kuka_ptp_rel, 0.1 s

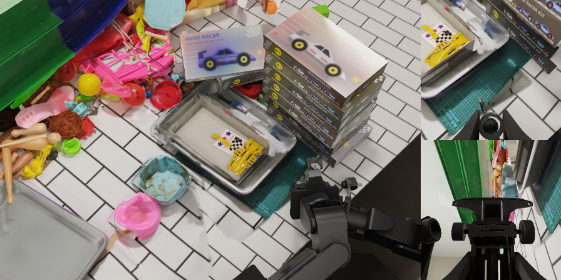R joints 22 4 25 -108 -84 3 5, 301 -7 86, 87 50 0, 0 0 -100, 36. L joints 40 -23 -87 127 20 60 -65, 330 -13 150, 63 -44 -64, -58 -82 0, 19. Camera 122 459 1151, 38 -34 -86, -67 -74 0

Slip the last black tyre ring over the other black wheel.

R: GRIP(0.0)
L: PTP_REL {A1 -0.50, A2 -0.30, A3 -0.16, A4 -0.03, A5 0.01, A6 -0.14, A7 1.00}
L: GRIP(14.9)
